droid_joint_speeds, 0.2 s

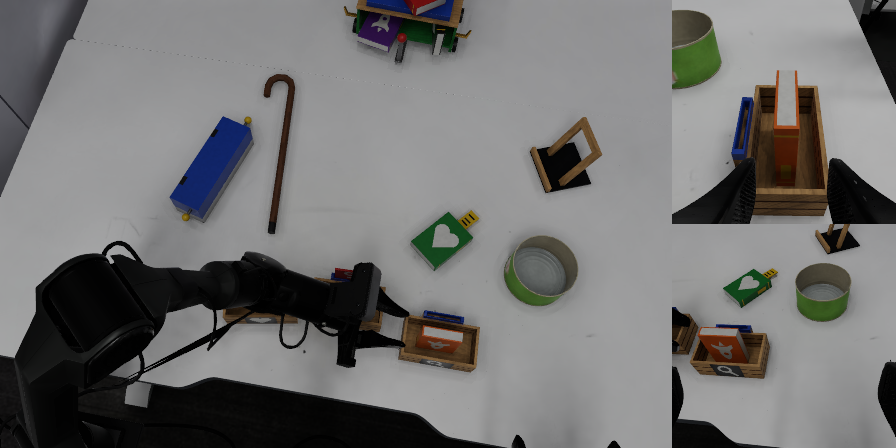R joints 5 -2 -28 5 64 0, 101 -280 240, 84 17 -51, 14 -99 -9, 99. L joints -40 116 -53 71 -44 -34, 239 -86 84, 0 -88 -48, -100 -1 1, 38. Camera 30 -37 944, 38 7 -92, 19 -98 0

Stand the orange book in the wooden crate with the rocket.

[0.00, 0.00, 0.00, 0.00, 0.00, 0.00, 0.00, -0.06, 0.09, -0.08, -0.07, 0.03, 0.04, 0.62]
